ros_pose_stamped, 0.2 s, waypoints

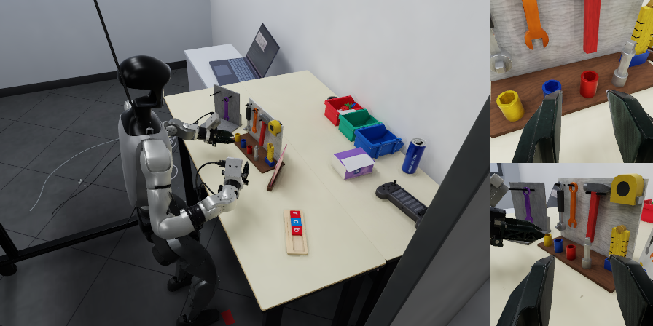R 269 -87 130, 57 82 5, 82 -57 0, 40. L 317 121 79, 93 -21 -29, -22 -98 1, 33. Camera -80 -961 913, 30 71 -64, 92 -39 0
right_pose: {position: {x: 0.2691, y: -0.0875, z: 0.1295}, orientation: {x: -0.612, y: -0.320, z: -0.641, w: 0.336}}
right_gripper: {position: 0.0396}
left_pose: {position: {x: 0.3174, y: 0.1211, z: 0.0795}, orientation: {x: 0.798, y: -0.086, z: 0.592, w: 0.070}}
left_gripper: {position: 0.0332}

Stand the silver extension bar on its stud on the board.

right_pose: {position: {x: 0.2691, y: -0.0874, z: 0.1295}, orientation: {x: -0.611, y: -0.320, z: -0.641, w: 0.336}}
right_gripper: {position: 0.0398}
left_pose: {position: {x: 0.3002, y: 0.1601, z: 0.1061}, orientation: {x: 0.749, y: -0.076, z: 0.654, w: 0.074}}
left_gripper: {position: 0.0360}
